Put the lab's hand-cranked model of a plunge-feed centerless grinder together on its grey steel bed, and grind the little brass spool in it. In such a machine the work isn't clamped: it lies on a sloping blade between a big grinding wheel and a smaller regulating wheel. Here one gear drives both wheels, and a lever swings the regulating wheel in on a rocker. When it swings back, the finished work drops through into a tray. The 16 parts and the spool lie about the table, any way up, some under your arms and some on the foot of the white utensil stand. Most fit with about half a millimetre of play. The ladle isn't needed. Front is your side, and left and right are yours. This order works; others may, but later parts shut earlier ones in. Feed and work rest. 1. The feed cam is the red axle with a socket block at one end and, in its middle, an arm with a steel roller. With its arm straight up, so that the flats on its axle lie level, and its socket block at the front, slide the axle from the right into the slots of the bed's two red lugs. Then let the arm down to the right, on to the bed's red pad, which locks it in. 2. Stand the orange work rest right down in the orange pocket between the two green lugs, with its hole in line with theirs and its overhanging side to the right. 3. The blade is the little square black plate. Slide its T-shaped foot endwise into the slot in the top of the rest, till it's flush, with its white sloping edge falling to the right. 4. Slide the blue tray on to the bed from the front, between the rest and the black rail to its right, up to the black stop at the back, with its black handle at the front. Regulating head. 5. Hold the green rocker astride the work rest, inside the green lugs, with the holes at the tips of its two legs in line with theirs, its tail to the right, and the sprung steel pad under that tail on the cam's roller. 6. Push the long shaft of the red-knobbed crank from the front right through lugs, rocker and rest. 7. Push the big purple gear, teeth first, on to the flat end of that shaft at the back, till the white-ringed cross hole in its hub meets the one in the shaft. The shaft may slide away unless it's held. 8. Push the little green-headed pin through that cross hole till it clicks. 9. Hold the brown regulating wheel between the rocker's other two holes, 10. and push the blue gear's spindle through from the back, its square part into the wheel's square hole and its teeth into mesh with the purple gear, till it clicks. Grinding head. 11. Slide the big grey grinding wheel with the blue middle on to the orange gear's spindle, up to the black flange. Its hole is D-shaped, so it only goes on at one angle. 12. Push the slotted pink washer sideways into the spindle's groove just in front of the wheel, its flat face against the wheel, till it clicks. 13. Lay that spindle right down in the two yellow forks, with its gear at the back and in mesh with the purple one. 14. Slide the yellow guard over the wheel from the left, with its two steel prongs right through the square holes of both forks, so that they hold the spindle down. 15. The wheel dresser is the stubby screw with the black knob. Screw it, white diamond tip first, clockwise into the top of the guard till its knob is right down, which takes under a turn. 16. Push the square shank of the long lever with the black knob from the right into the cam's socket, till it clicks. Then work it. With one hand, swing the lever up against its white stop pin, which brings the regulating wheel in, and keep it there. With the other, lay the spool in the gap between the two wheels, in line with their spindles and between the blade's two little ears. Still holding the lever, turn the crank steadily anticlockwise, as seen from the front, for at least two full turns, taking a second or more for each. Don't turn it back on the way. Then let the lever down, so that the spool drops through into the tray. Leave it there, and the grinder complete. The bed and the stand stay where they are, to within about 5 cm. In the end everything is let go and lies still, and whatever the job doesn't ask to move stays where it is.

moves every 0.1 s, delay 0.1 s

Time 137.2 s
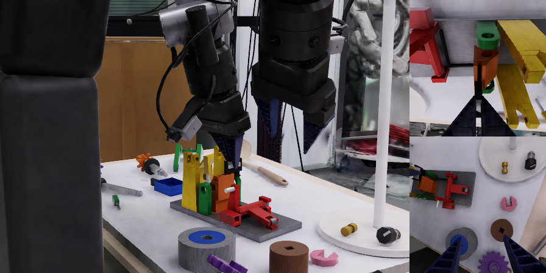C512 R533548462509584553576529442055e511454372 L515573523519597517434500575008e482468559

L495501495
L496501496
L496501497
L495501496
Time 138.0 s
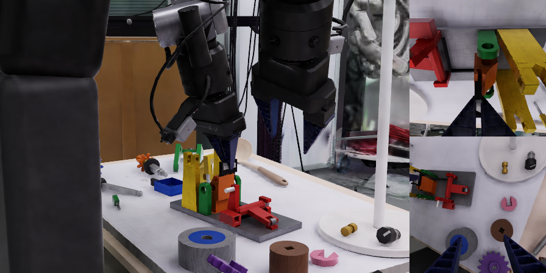C512 R533548462509584553576529442055e511454372 L512573520520597517434500575008e482469558

L495501496e496507501
L495501496
L497501498
L498501498
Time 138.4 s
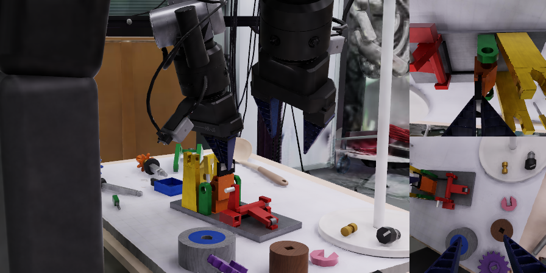C512 R533548462509584553576529442055e511454372 L511573520520596517434500575008e481470558

L498501499
L498501499
L498501498
L498501498
L498501499
L498501499
L498501499
L498501498
L498501498
L498500499
L498500499
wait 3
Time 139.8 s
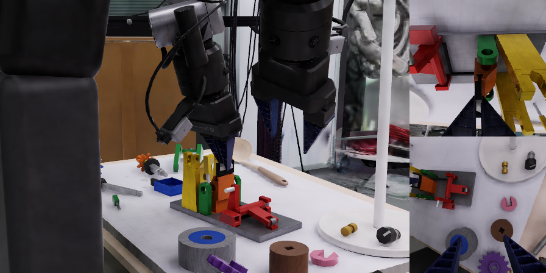C512 R533548462509584553576529442055e511454372 L511573519519597517434500576008e481470558

L499501500500499501517
L500501500500499501517
L502500500500500500514
L502499498
L502499499
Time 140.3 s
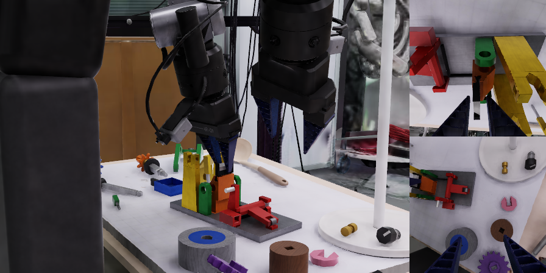C512 R533548462509584553576529442055e511454372 L510574520518597517434499575023e481470558

L502499499
L502499499
L501493498
L500487497
L500484498
L500484499
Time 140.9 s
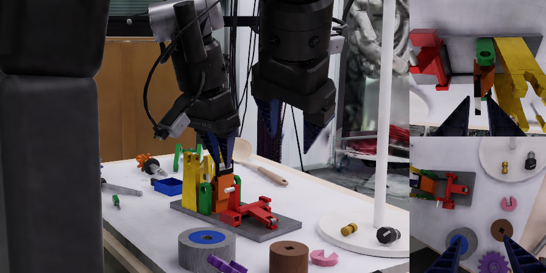C512 R533548462509584553576529442055e511454372 L509570518518597517434499575023e482469559

L500484499
L500486499
L499488503499499500500
L497489508
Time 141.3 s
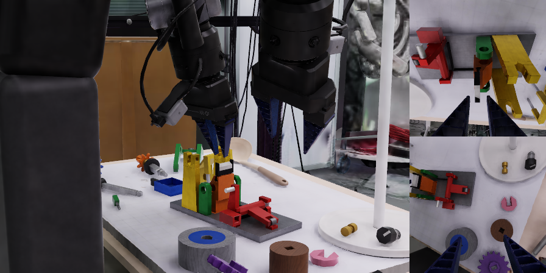C512 R533548462509584553576529442055e511454372 L508566518518597517434499575023e482466560

L497489510
L496489509499500500500
L497489510
L497489510499499500500
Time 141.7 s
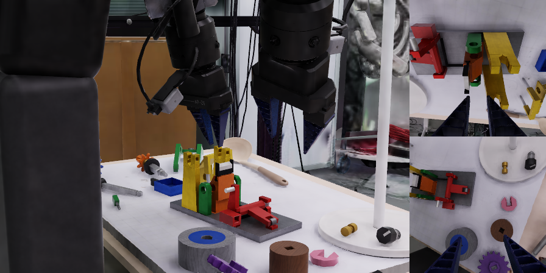C512 R533548462509584553576529442055e511454372 L506562522517597516433500574023e480463565

L496489509
L498491507
L497494509499500500500
L496495512
